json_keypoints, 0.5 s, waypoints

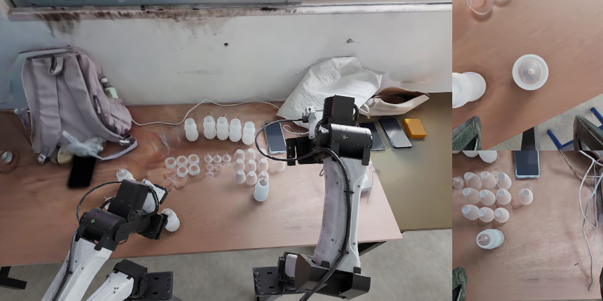R 267 -276 325, 48 -2 -88, 0 -100 2, 98. L 159 161 177, 38 -16 -91, -42 -91 -1, 67. Camera -116 -43 933, 55 -2 -83, -5 -100 -1
{"right": {"points": [209.6, -273.7, 430.4, 267.3, -216.9, 323.9, 267.1, -335.1, 326.3]}, "left": {"points": [113.0, 181.2, 286.0, 140.4, 121.8, 176.3, 177.2, 201.0, 177.4]}}

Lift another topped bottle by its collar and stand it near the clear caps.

{"right": {"points": [209.7, -273.7, 430.5, 267.4, -216.8, 324.1, 267.2, -335.0, 326.5]}, "left": {"points": [148.1, 162.0, 226.3, 175.3, 102.2, 116.7, 212.5, 181.8, 117.7]}}
